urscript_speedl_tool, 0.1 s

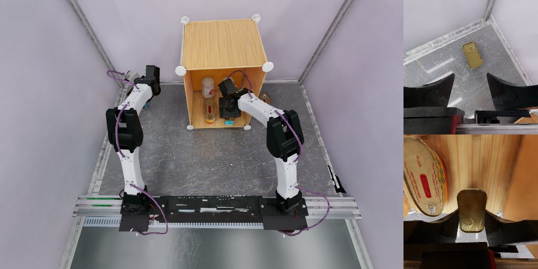R 115 790 548, -2 89 45, 100 0 4, 52. L -345 735 641, -70 58 42, 48 -6 87, 83. Camera 857, -3 87 49, 100 3 0

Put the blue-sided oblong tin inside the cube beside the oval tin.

speedl(in_tool([-0.005, 0.003, -0.001, -0.02, -0.04, -0.01]), a=5) # right
rq_move(219) # right
speedl(in_tool([0.000, 0.049, 0.130, 0.16, 0.13, -0.11]), a=5) # left
rq_move(0) # left
